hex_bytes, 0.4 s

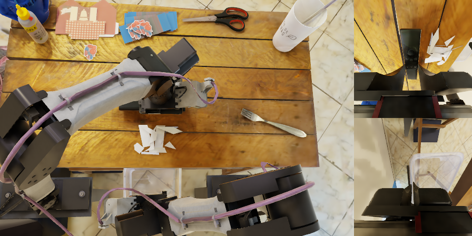R -2 903 -28, -32 94 14, -2 -15 99, 2. L -11 796 225, 16 99 1, -1 1 -100, 37. Camera 846, 7 97 23, 100 -7 0

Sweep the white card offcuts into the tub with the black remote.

7F97FC801800800800FFF80A8508DF80480E80CFFF
